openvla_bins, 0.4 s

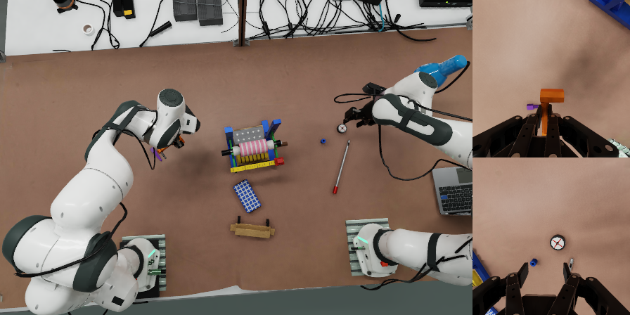R 503 -150 1117, -25 26 93, 95 23 20, 65. L -268 -69 1076, -20 30 93, 61 79 -12, 14. Camera 1203, 0 -14 -99

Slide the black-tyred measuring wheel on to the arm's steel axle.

126 124 147 116 151 112 186 128 128 128 128 128 128 0
